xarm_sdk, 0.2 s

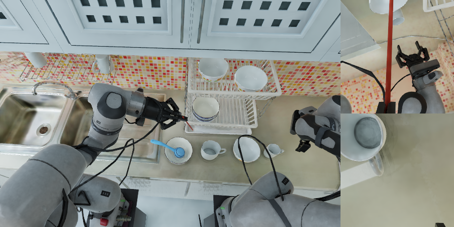R 328 -621 157, -4 -6 -100, 93 -37 -1, 88. L 282 -32 422, 0 -91 -41, 94 -14 31, 5. Camera -114 -17 1105, 52 5 -85, 7 -100 -2
right.set_servo_cartesian([327.9, -621.1, 157.4, -179.3, 3.8, 68.2])
right.set_gripper_position(850)
left.set_servo_cartesian([282.5, -32.1, 421.9, 143.6, 59.0, 49.2])
left.set_gripper_position(44)

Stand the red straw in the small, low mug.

right.set_servo_cartesian([327.7, -625.3, 160.3, -178.9, 1.4, 69.1])
left.set_servo_cartesian([292.8, -80.7, 403.9, 150.0, 62.2, 55.8])
left.set_gripper_position(0)
